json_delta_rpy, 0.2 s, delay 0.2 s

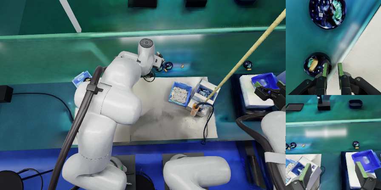R 351 -542 380, 83 1 -56, 1 -100 -1, 91. L 584 -27 19, -3 1 -100, -87 -50 2, 24. Camera 63 -5 1114, 33 0 -95, -3 -100 -2

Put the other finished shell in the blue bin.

{"left": {"position": {"x": 0.5, "y": 0.0, "z": -0.1}}}
